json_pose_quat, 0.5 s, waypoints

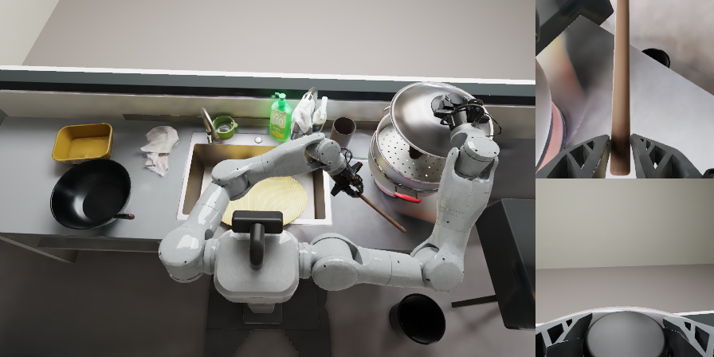R 493 -596 471, 98 -15 -15, -15 -99 0, 50. L 287 -349 192, -26 -63 -73, -69 65 -32, 13. Camera -185 -31 1191, 46 1 -89, 4 -100 0
{"right": {"position": [0.493, -0.596, 0.471], "rotation": [0.051, 0.757, -0.057, 0.649], "gripper": 0.050}, "left": {"position": [0.287, -0.349, 0.192], "rotation": [0.246, 0.317, -0.875, 0.270], "gripper": 0.013}}

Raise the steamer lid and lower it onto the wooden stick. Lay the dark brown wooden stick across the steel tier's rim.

{"right": {"position": [0.495, -0.596, 0.475], "rotation": [0.051, 0.756, -0.056, 0.650], "gripper": 0.007}, "left": {"position": [0.322, -0.365, 0.299], "rotation": [0.203, 0.318, -0.857, 0.351], "gripper": 0.000}}
